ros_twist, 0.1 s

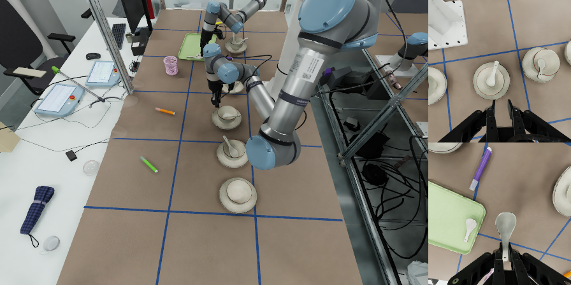R 519 -267 124, 26 10 -96, -31 95 1, 16. L 396 260 175, -10 1 -100, 20 98 -1, 33. Camera 385 1103 1016, 2 -57 -82, -100 -4 0

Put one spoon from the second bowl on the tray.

right_twist: {linear: {x: 0.123, y: -0.249, z: -0.063}, angular: {x: -0.03, y: 0.05, z: -0.58}}
right_gripper: {position: 0.000}
left_twist: {linear: {x: -0.051, y: 0.235, z: -0.042}, angular: {x: 0.00, y: 0.16, z: -1.14}}
left_gripper: {position: 0.034}
